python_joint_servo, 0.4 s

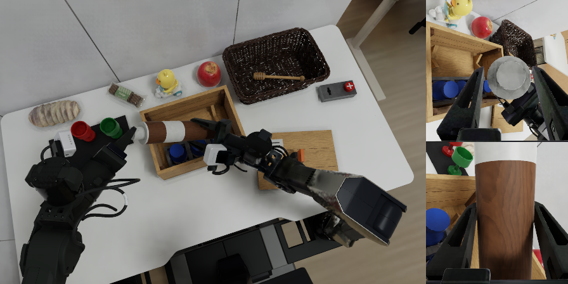R joints 39 106 -47 -49 10 -36, 354 -12 192, 67 73 -13, 64 -48 61, 50. L joints -21 94 -85 18 -19 -53, 355 125 289, 68 -62 -39, -8 -60 80, 45. Camera 132 9 855, 26 -9 -96, -31 -95 0
right.servo_j([0.674, 1.850, -0.825, -0.859, 0.174, -0.628])
right.gripper.move(0.050)
left.servo_j([-0.371, 1.642, -1.482, 0.320, -0.331, -0.917])
left.gripper.move(0.045)

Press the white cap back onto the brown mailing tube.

right.servo_j([0.656, 1.848, -0.856, -0.793, 0.190, -0.654])
right.gripper.move(0.008)
left.servo_j([-0.199, 1.527, -1.421, 0.399, -0.475, -0.836])
left.gripper.move(0.046)
